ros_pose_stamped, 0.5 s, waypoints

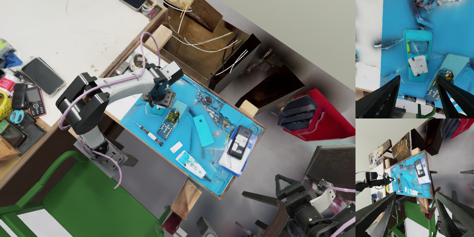R 282 -244 279, 42 51 -75, -9 -80 -59, 74. L 295 253 50, 0 1 -100, 38 -92 -1, 70. Camera 112 7 963, 19 15 -97, 64 -77 0
right_pose: {position: {x: 0.2821, y: -0.2441, z: 0.2786}, orientation: {x: -0.930, y: 0.106, z: -0.189, w: 0.296}}
right_gripper: {position: 0.0741}
left_pose: {position: {x: 0.2947, y: 0.2532, z: 0.0499}, orientation: {x: -0.981, y: -0.195, z: -0.003, w: 0.003}}
left_gripper: {position: 0.0698}

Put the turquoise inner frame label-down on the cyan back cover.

right_pose: {position: {x: 0.2820, y: -0.2440, z: 0.2792}, orientation: {x: -0.930, y: 0.105, z: -0.191, w: 0.295}}
right_gripper: {position: 0.0738}
left_pose: {position: {x: 0.2933, y: 0.2541, z: 0.0314}, orientation: {x: -0.982, y: -0.191, z: 0.000, w: 0.007}}
left_gripper: {position: 0.0709}
